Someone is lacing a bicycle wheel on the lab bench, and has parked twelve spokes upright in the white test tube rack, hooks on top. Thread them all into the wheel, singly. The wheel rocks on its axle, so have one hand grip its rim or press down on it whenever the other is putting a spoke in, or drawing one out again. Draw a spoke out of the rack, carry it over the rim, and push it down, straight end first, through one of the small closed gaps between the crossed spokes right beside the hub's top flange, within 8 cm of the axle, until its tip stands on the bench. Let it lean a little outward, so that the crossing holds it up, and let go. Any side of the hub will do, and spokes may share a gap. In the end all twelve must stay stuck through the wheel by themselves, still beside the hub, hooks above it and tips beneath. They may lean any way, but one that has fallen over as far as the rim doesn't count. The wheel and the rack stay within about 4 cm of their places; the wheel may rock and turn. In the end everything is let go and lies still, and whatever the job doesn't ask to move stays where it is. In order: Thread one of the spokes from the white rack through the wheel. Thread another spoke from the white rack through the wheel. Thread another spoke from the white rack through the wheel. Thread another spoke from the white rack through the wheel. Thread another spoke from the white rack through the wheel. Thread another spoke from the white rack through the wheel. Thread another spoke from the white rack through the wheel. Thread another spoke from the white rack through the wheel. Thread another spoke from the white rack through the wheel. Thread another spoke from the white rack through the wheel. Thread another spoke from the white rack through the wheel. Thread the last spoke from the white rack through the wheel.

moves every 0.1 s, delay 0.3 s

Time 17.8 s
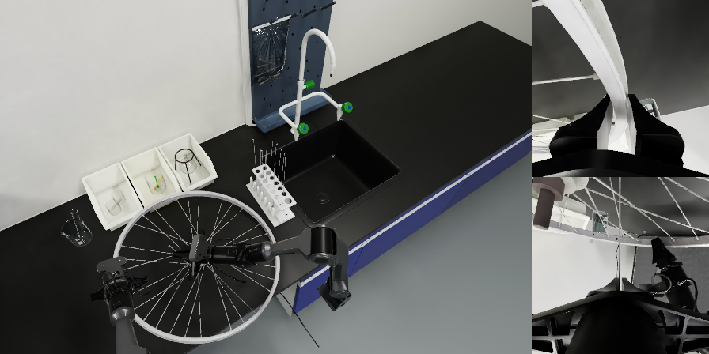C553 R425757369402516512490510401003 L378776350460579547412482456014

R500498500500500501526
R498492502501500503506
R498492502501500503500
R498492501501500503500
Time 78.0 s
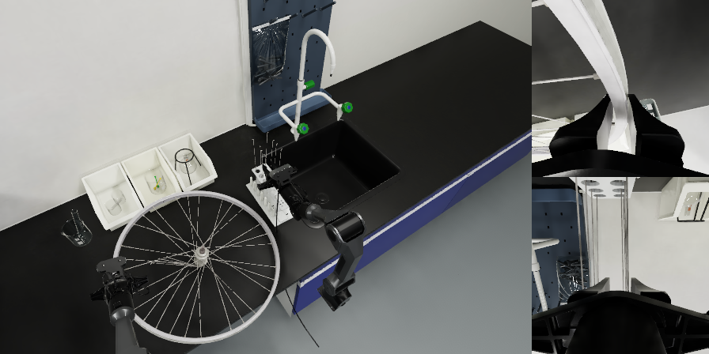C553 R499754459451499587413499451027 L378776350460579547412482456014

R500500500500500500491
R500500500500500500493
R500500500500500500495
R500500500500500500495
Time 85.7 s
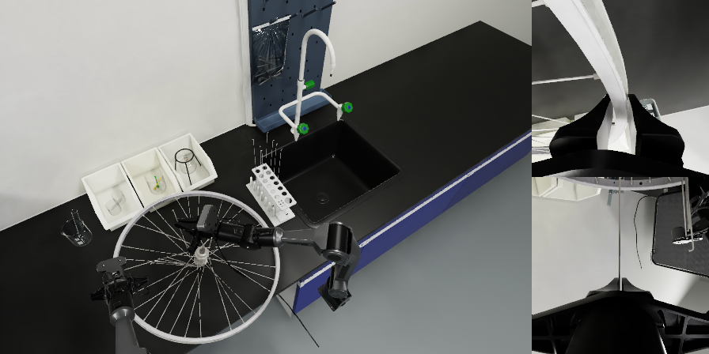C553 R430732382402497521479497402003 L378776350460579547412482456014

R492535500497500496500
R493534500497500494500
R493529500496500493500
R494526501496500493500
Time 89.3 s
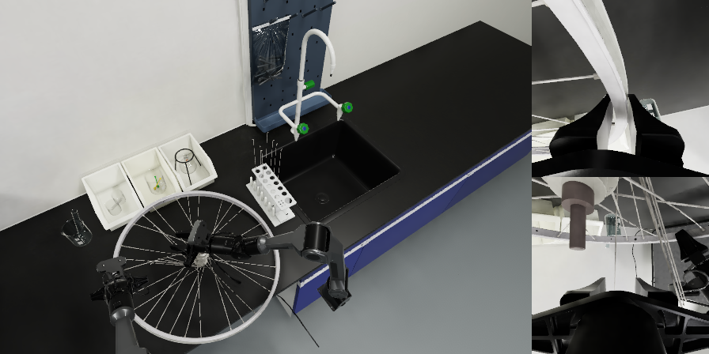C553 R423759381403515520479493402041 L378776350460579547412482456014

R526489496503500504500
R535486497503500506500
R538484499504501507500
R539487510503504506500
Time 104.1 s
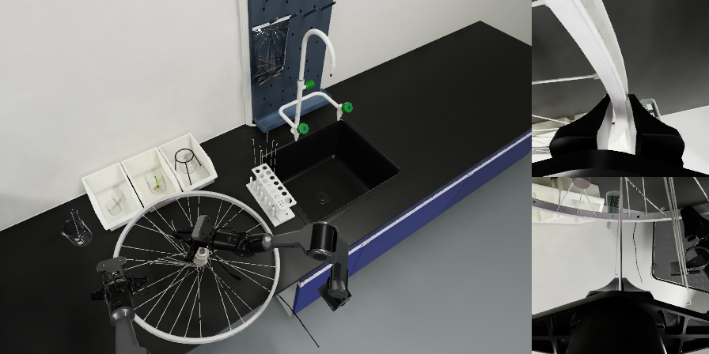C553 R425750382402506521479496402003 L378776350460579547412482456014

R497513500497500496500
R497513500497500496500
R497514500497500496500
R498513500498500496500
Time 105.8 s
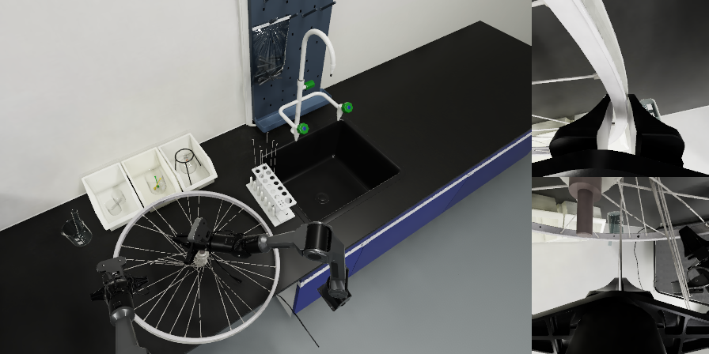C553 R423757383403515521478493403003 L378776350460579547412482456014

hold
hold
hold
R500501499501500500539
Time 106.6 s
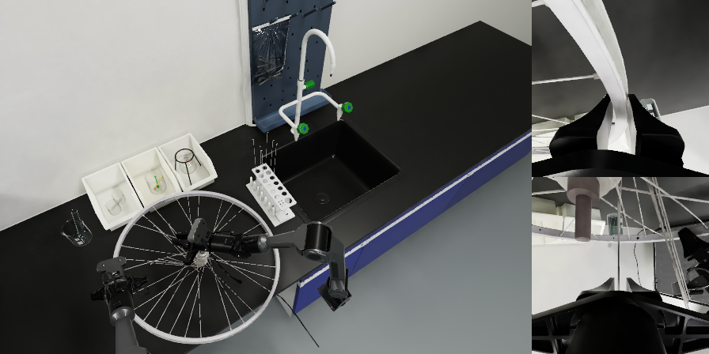C553 R423758382403516520478492403036 L378776350460579547412482456014

R501497503
R501497503
R513494500502500502500
R525490496503500504500
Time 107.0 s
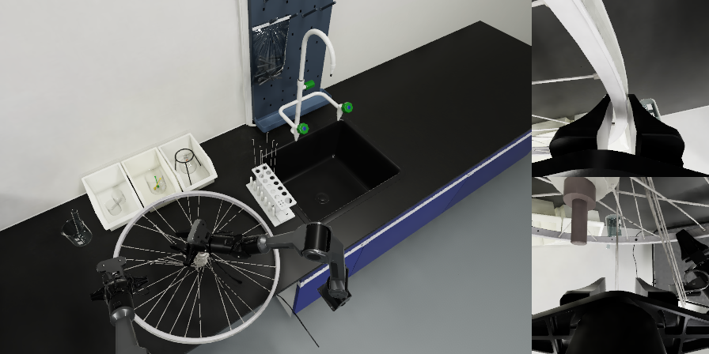C553 R423758382403516520479493403041 L378776350460579547412482456014

R533486496504500506500
R536482497504501507500
R536485508504503506500
R537489517504506505500
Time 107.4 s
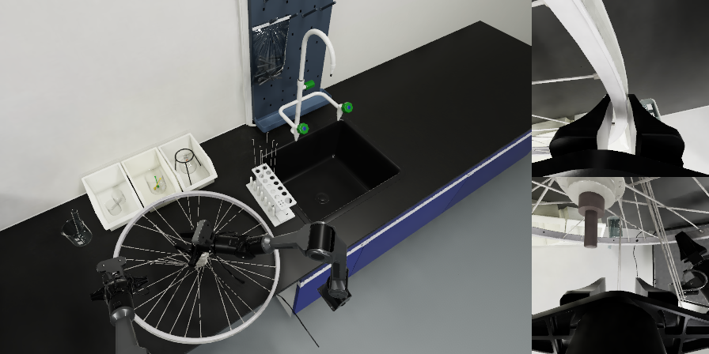C553 R428758381403515520478493403041 L378776350460579547412482456014

R529494519503506503500
R527497523502507502500
R527499528501508502500
R528500530501509501500
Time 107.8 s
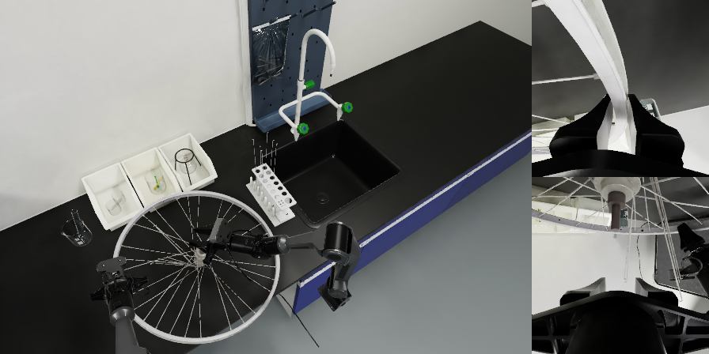C553 R440754384403509524476497403041 L378776350460579547412482456014

R528501532501510501500
R528502532502510501500
R527503532502510501500
R527503532501510501500
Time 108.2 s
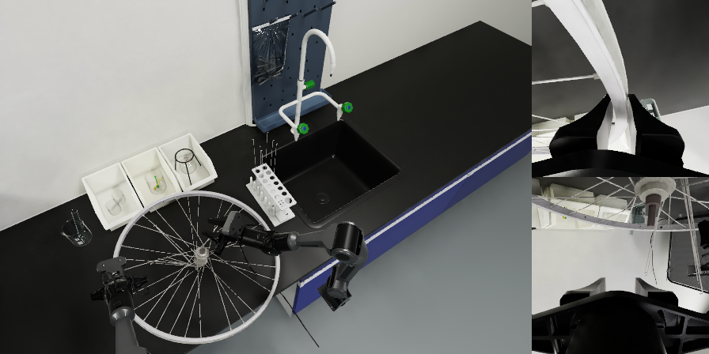C553 R449753393406507533467498406041 L378776350460579547412482456014

R527503533501511500500
R526504532501510500500
R527504532501511500500
R528505533501511500500
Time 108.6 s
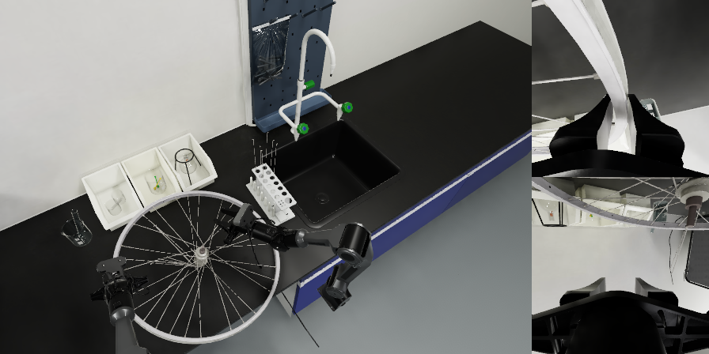C553 R459753404410505544456499410041 L378776350460579547412482456014

R526505531501511500500
R527505532501511500500
R527505532501511500500
R527505532501511500500
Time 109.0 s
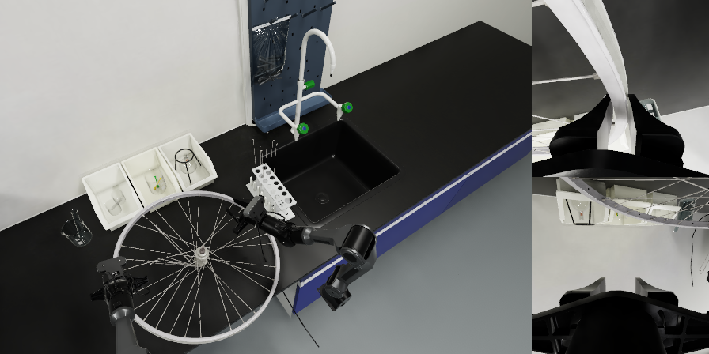C553 R469753414416503555445500416041 L378776350460579547412482456014

R527505532501511500500
R527506532501511500500
R526506531501511500500
R526507531500511499500
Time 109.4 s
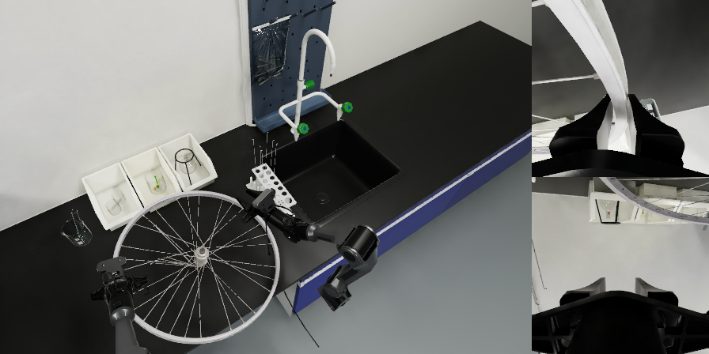C553 R478752425424502566434500424041 L378776350460579547412482456014

R526509533500511499500
R525511533499511499500
R523510536499511499500
R522508538500511499500
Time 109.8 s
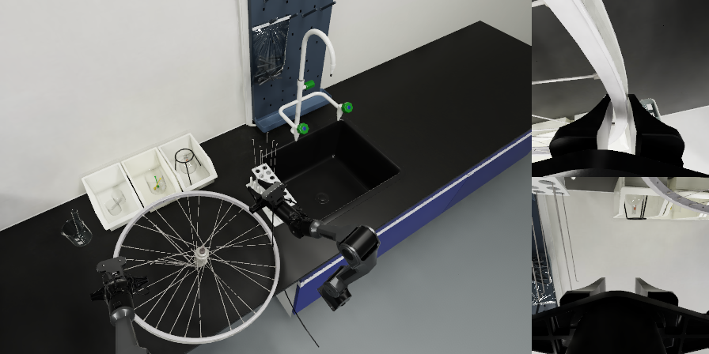C553 R488751435434499575425500434041 L378776350460579547412482456014

R519506537500510500500
R513505536500508500500
R507505535500506500500
R503504526500504500500
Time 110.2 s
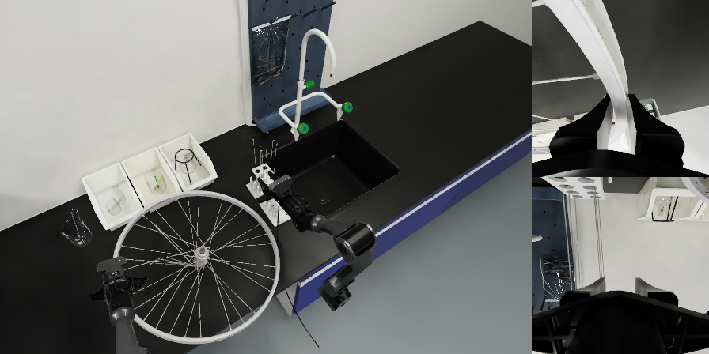C553 R498753447445499583417501445041 L378776350460579547412482456014

R496504522
R491504519
R490504519
R492505514
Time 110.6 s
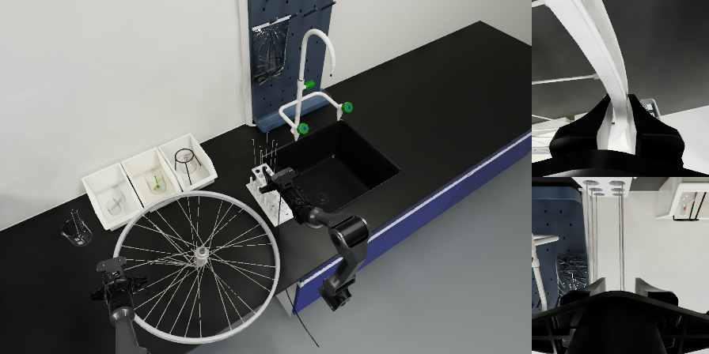C553 R501753456450498586414500450041 L378776350460579547412482456014

R492505512
R492505511
R492505511
R492505510
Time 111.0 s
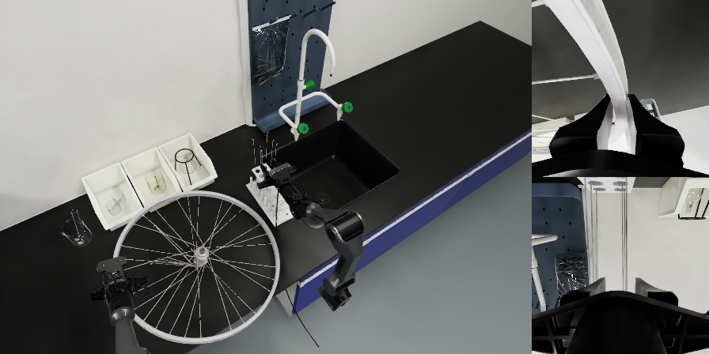C553 R498752461450497587413501450041 L378776350460579547412482456014

R492506510
R493506509
R494506507
R496505504
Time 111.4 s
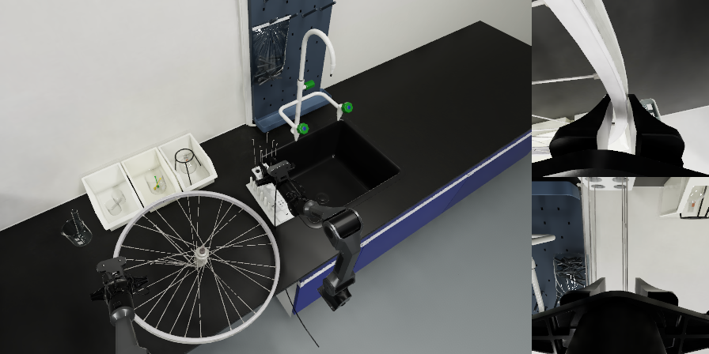C553 R497752463450497587413501450041 L378776350460579547412482456014

R497504503
R497504503
R497504502
R497504502
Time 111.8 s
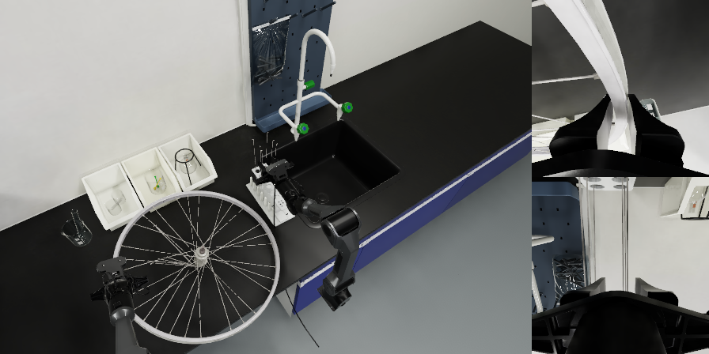C553 R496753465450497587413501450041 L378776350460579547412482456014

R497503502
R498502501
hold
hold
hold
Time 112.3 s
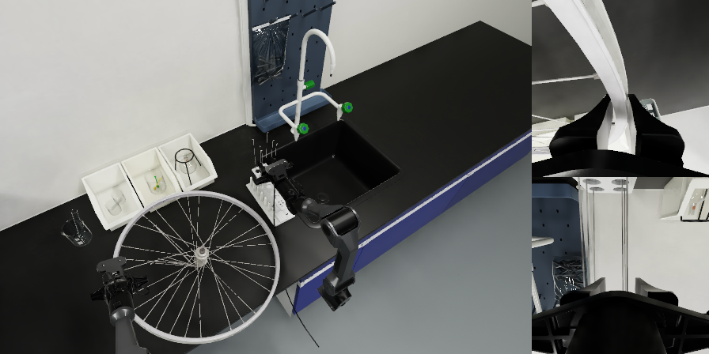C553 R496754465450499587413501450041 L378776350460579547412482456014

R499500500500500501495
R499500500500500500495
R500500500500500500490
R500499500500500500490
R500499500500500501490
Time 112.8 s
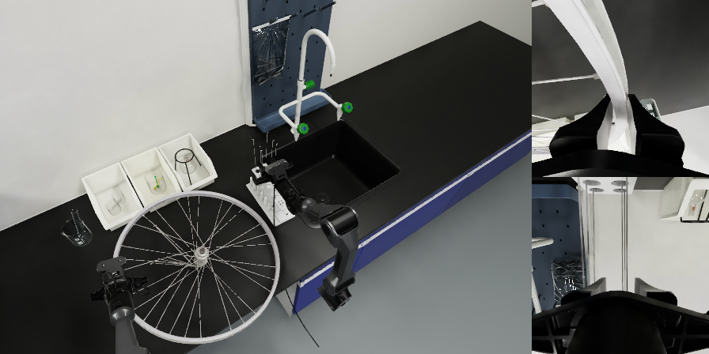C553 R495754465450499587413501450038 L378776350460579547412482456014

R500499499500500501490
R500499500500500500490
R500500500500500500490
R500500500500500500491
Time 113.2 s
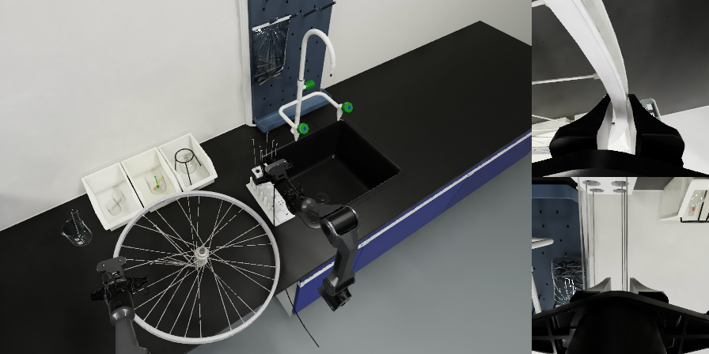C553 R495754465450499587413501450024 L378776350460579547412482456014

R500499500500500500493
R500500500500500500495
R500500500500500500495
hold
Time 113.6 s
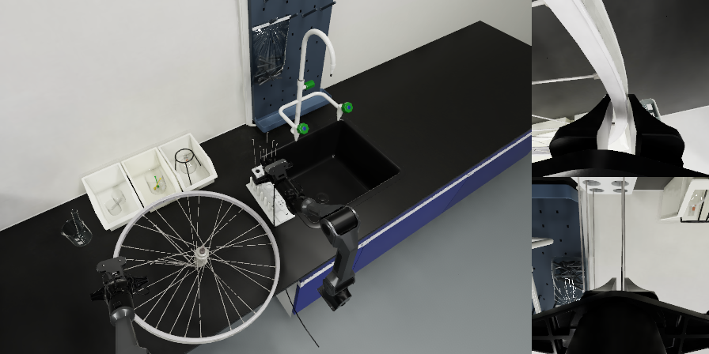C553 R495754465450499587413501450008 L378776350460579547412482456014

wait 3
R503488498501501502505
R505475497502501503500
R506456495503501503500
R506441495503501503500
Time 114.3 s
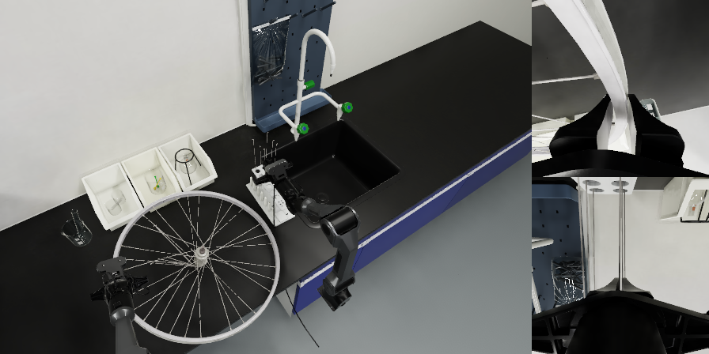C553 R495754465450499587413501450003 L378776350460579547412482456014

R506437495
R505439495
R500453492499499500500
R496465489498498500500
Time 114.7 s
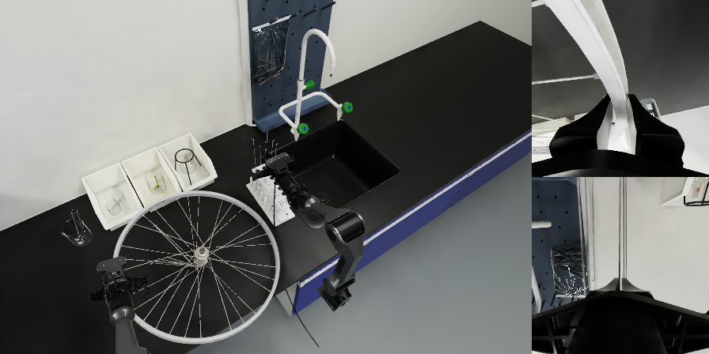C553 R496740464450495587413501450003 L378776350460579547412482456014

R484472479497494499500
R473473470497491498500
R469479465497489498500
R470486464498489498500
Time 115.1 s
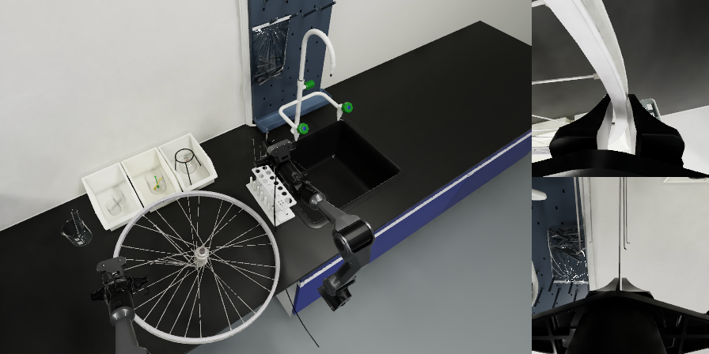C553 R496724462449495586414500449003 L378776350460579547412482456014

R473493468498490499500
R473498469498491499500
R473499467499490500500
R474500468499491500500
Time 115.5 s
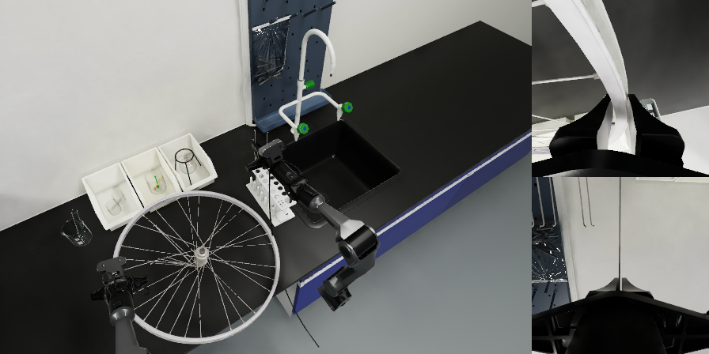C553 R486717451439498580420500439003 L378776350460579547412482456014

R475503468499490500500
R474507467499490499500
R475509469498490499500
R474508468499490499500
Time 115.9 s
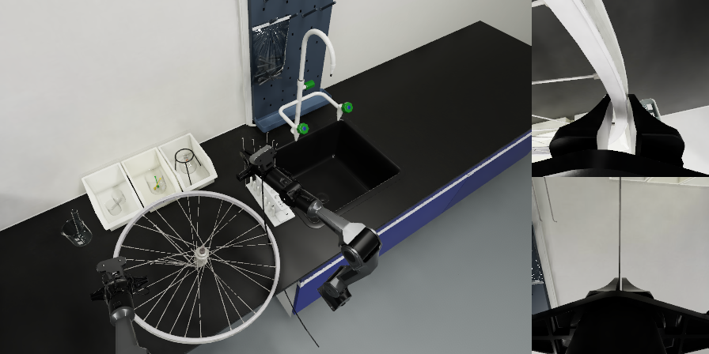C553 R476715439430498571429499430003 L378776350460579547412482456014

R474508467499490499500
R475508468499490499500
R475507468499490499500
R474507467499490500500
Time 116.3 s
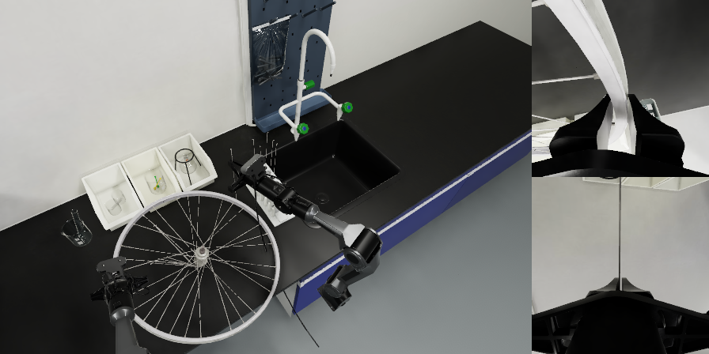C553 R468717429423499563437499423003 L378776350460579547412482456014

R474507469499491500500
R473508469499491500500
R471509469499490499500
R472508471499491499500
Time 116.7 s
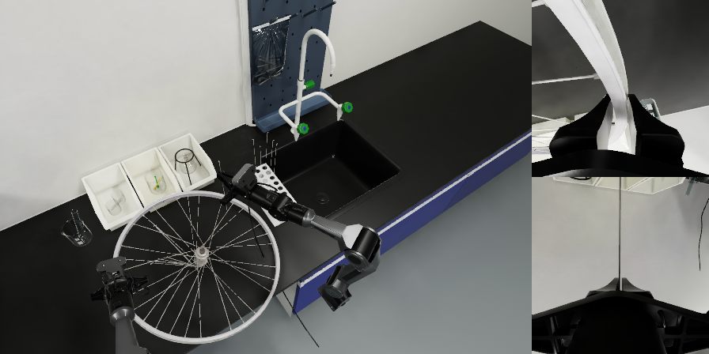C553 R460717417415500553447499415003 L378776350460579547412482456014

R472506470500491500500
R471506469500491500500
R472505470500491501500
R472504470499491501500
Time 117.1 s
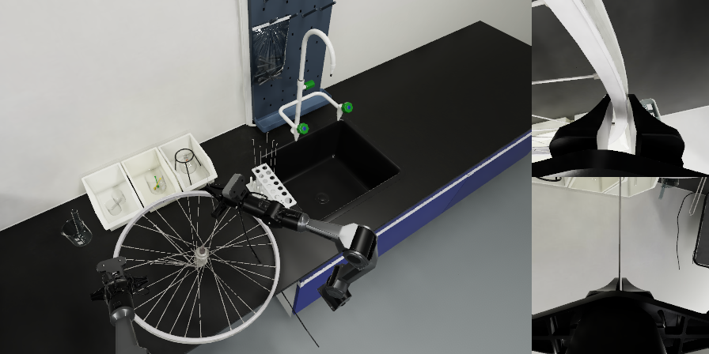C553 R451719406410501543457499410003 L378776350460579547412482456014

R474503471499492501500
R476502473500493501500
R482502480500494501500
R485501485500496501500
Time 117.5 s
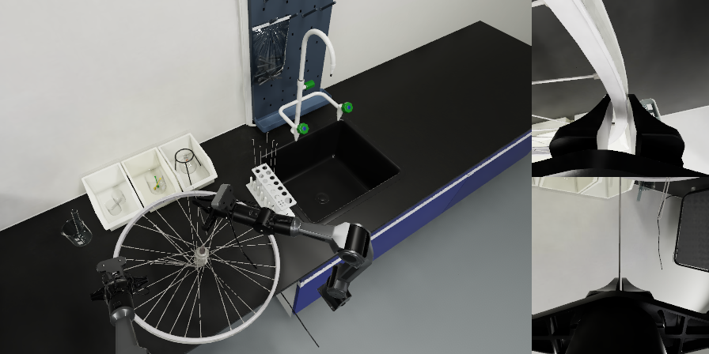C553 R442721395406501534466499406003 L378776350460579547412482456014

R487500487500496501500
R489500488500497501500
R491500490
R492500492500498501500
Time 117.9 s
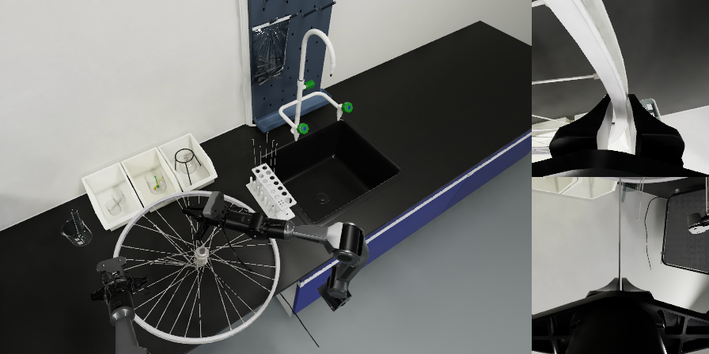C553 R436722388404502527473498404003 L378776350460579547412482456014

R492499494
R493499494500498501500
R493499493
R494499494500498501500
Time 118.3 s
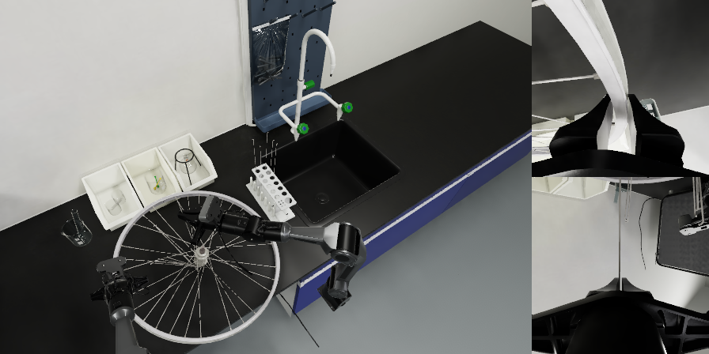C553 R434722384403502524476498403003 L378776350460579547412482456014

R496499497
R498499499
R499498500
R499498500
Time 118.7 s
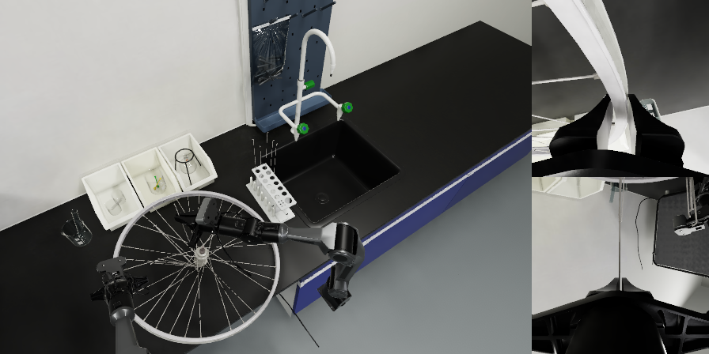C553 R432723382403502522478499403003 L378776350460579547412482456014

R499498500
hold
hold
R497507500
R495516499
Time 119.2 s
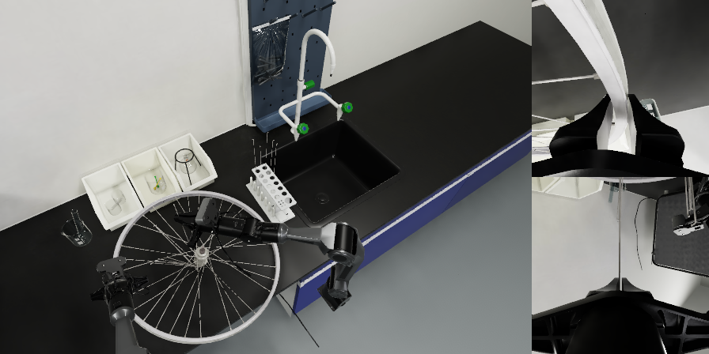C553 R431722382402502522478498402003 L378776350460579547412482456014

R492530499
R490542498499499499500
R493533499
R494533499
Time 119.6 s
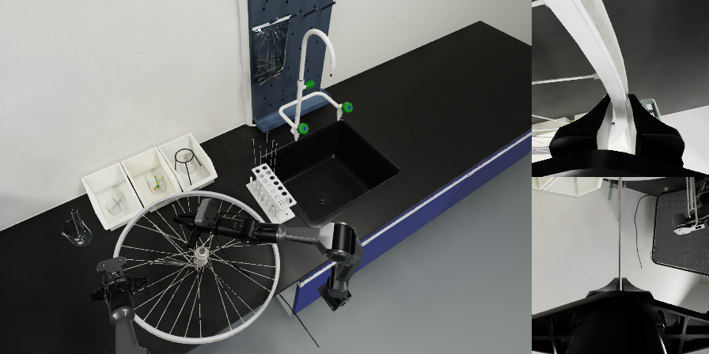C553 R430724382402500522478498402003 L378776350460579547412482456014

R494534499500499501500
R496526498
R495530500498499499500
R495529500497500497500
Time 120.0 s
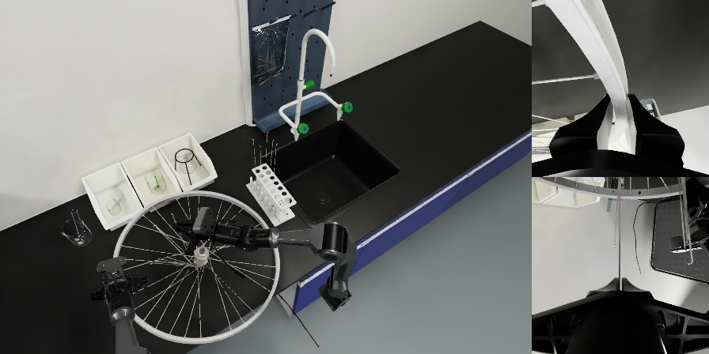C553 R427735381402501521479498402003 L378776350460579547412482456014

R496525500497500497500
R498524501496500495500
R499521502496500495500
R499519502495501494500
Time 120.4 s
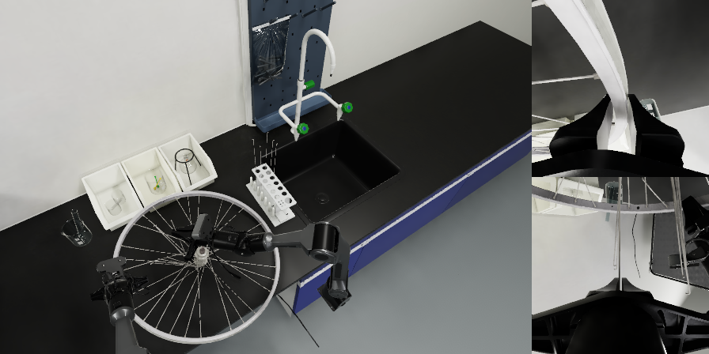C553 R425745382402502520480498402003 L378776350460579547412482456014

R499517502495501494500
R500515501496501495500
R500511501496501496500
R500509501497501497500
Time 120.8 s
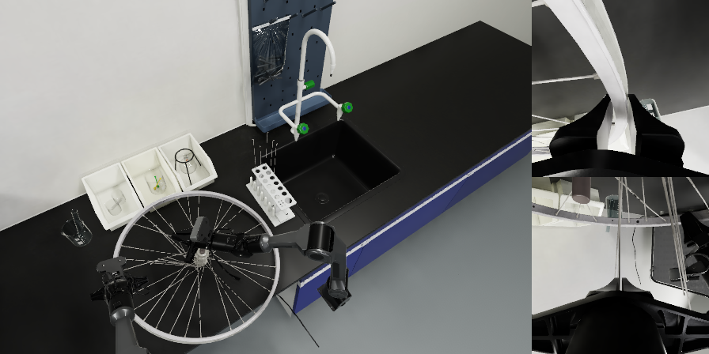C553 R423752382402508520479496402003 L378776350460579547412482456014

R500509501497501497500
R500508501497501497500
R500506501497501497500
R501504501497501498500
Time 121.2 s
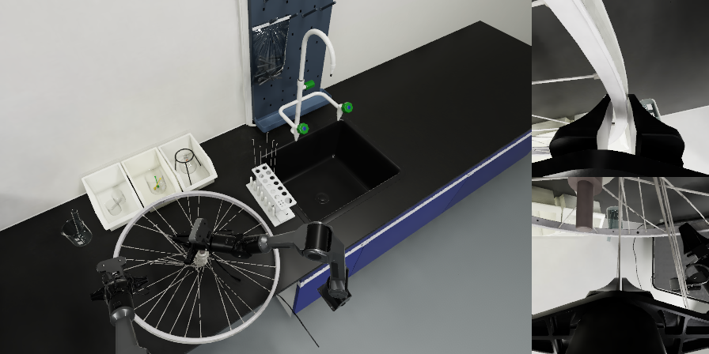C553 R423756382403512521479495402003 L378776350460579547412482456014

R502503501497501498500
R502503501497500498500
R502503500497500498500
R502503500497501498500
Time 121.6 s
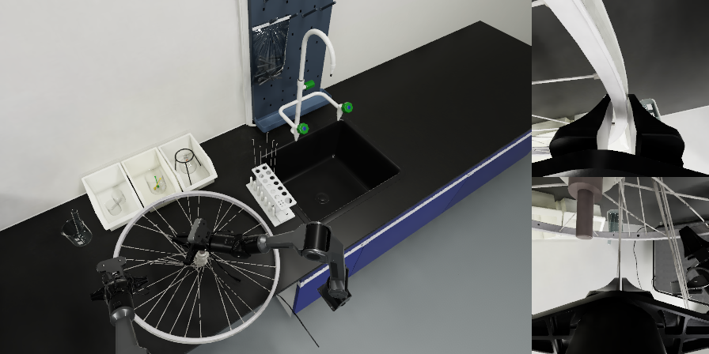C553 R423757383403513521479495402003 L378776350460579547412482456014

R502503499
R502502499
R502503499
R501502499
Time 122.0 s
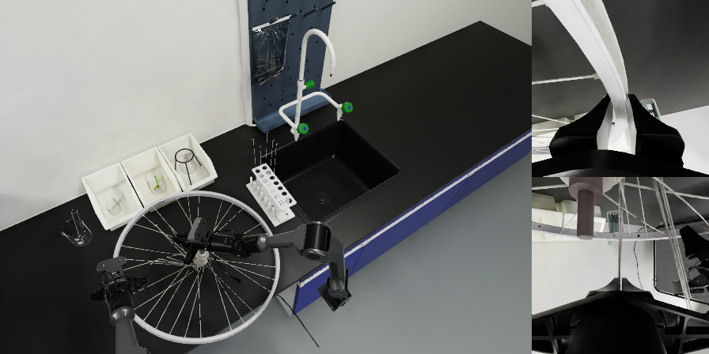C553 R423757383403514521478493403003 L378776350460579547412482456014

R501502499
R501502499
hold
hold
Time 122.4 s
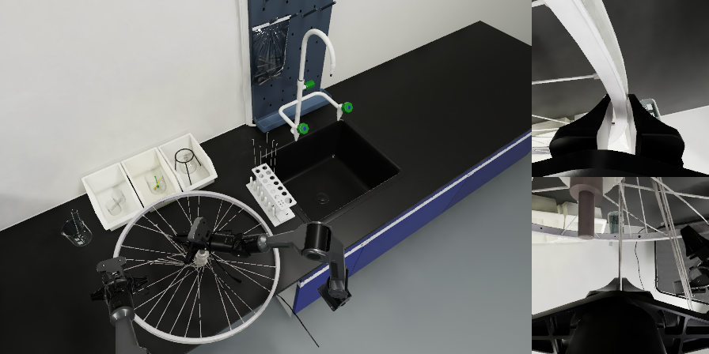C553 R423757383403515521477492403003 L378776350460579547412482456014

R501501500501500500539
R501501500501500500539
R500498501501500501525
R499494502501500502506
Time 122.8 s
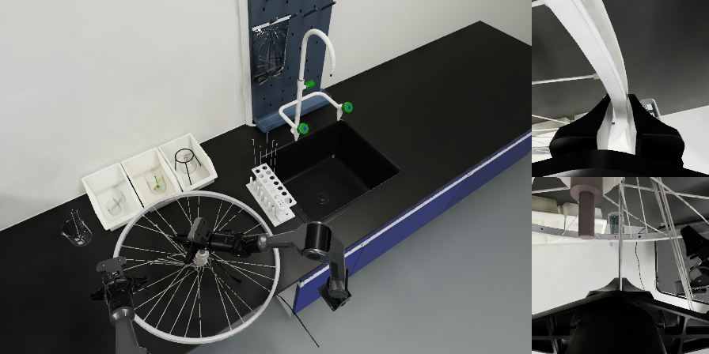C553 R423758383404516521477492403010 L378776350460579547412482456014

R499493502
R499494503
R499494503
R511490500502500504500
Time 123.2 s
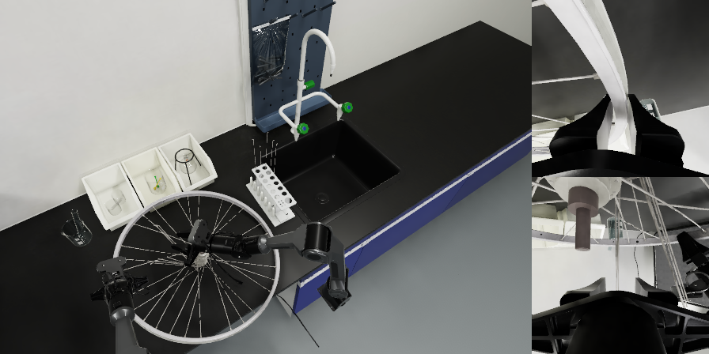C553 R423759382404517521478492403041 L378776350460579547412482456014

R524487496503499505500
R534487496504500506500
R538489498505501505500
R538493508504503504500
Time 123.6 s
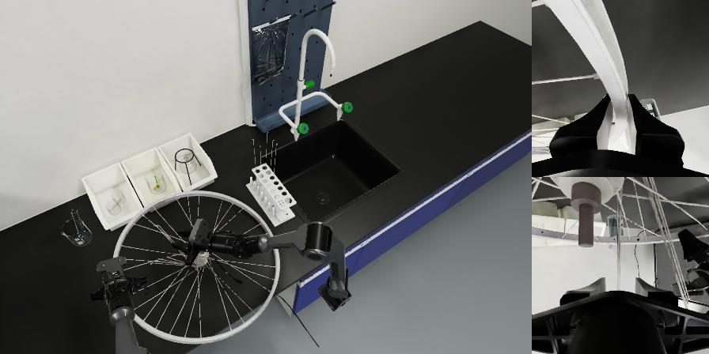C553 R425758382403515521478492403041 L378776350460579547412482456014

R538497518503506502500
R534500522502507501500
R532503526502508500500
R530505529502508500500
